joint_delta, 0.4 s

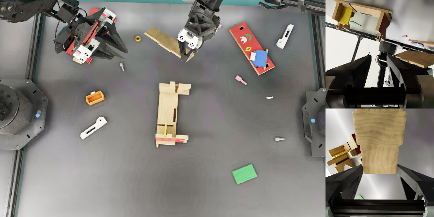R joints -36 23 1 38 71 -17, 164 -36 102, -48 34 -81, 68 -45 -58, 51. L joints 55 2 43 -71 64 -73, 147 146 126, -41 -76 -51, 91 -27 -32, 24. Camera -173 14 812, 25 2 -97, 3 -100 -1

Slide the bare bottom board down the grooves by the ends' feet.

R464455642766478586459 L394524360605356708497
